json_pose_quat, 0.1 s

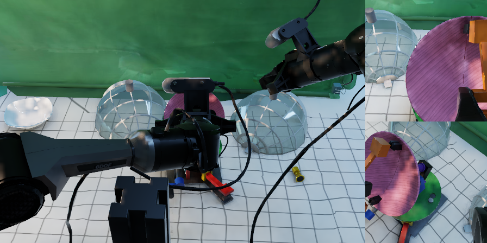R 441 -162 267, 50 57 -65, 75 -66 0, 0. L 385 -23 210, 87 6 -49, 7 -100 0, 21. Camera -228 -36 718, 76 5 -64, 6 -100 0
{"right": {"position": [0.441, -0.162, 0.267], "rotation": [0.174, -0.826, -0.375, -0.384], "gripper": 0.000}, "left": {"position": [0.385, -0.023, 0.210], "rotation": [0.015, -0.862, -0.030, -0.505], "gripper": 0.021}}

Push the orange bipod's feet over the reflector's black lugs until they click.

{"right": {"rotation": [0.174, -0.826, -0.374, -0.385]}, "left": {"position": [0.392, -0.023, 0.209], "rotation": [0.022, -0.862, -0.041, -0.505], "gripper": 0.011}}
